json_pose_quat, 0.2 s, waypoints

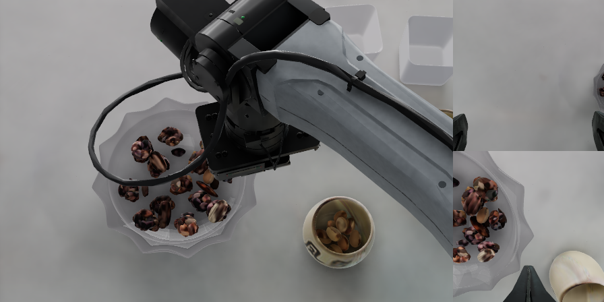R 284 -18 99, -4 -4 -100, 25 -97 3, 0. L 273 328 306, 46 1 -89, 1 -100 -1, 98. Camera 63 11 772, 32 0 -95, 1 -100 0
{"right": {"position": [0.284, -0.018, 0.099], "rotation": [0.018, 0.992, 0.126, -0.020], "gripper": 0.000}, "left": {"position": [0.273, 0.328, 0.306], "rotation": [0.004, -0.972, -0.002, -0.235], "gripper": 0.098}}

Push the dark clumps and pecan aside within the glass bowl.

{"right": {"position": [0.297, 0.017, 0.101], "rotation": [0.007, 1.000, -0.002, -0.015]}}
